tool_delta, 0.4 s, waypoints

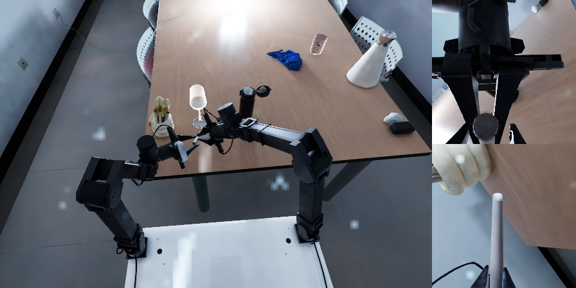R -83 741 551, -80 57 20, 37 73 -58, 9. L -97 722 515, 90 3 43, 26 75 -60, 31. Camera 881, -1 82 57, 100 2 0

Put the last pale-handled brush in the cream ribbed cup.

R500500500500500500491 L500499501500500501469
